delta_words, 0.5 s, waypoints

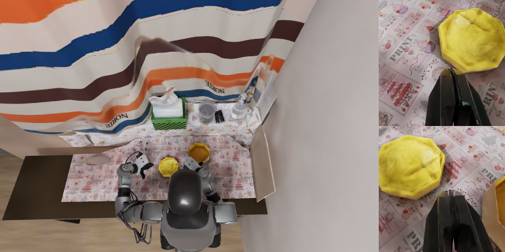R -26 1113 363, -62 58 53, 65 0 76, 0. L -209 1119 366, 67 64 37, 50 -2 -87, 0. Camera 1186, 0 88 48, 100 1 0

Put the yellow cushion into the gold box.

R left 9 down 10 near 8 tipaway 1 ccw 2 L right 2 down 8 away 7 tipnear 1 cw 4 tipleft 2
